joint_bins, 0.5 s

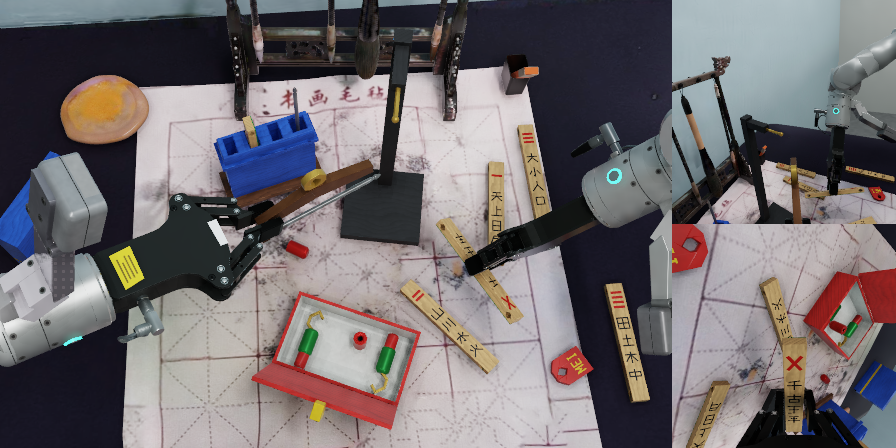R joints 89 43 -115 -75 -64 -51 -20, 441 -118 80, -6 65 -76, -35 70 62, 18. L joints -99 71 125 -114 -76 -13 -18, 427 92 243, 44 -87 -23, -90 -45 -1, 8. Camera 164 52 808, 41 -3 -91, -6 -100 0

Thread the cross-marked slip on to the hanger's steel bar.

119 133 126 138 199 126 140 0 128 128 128 128 128 128 128 0
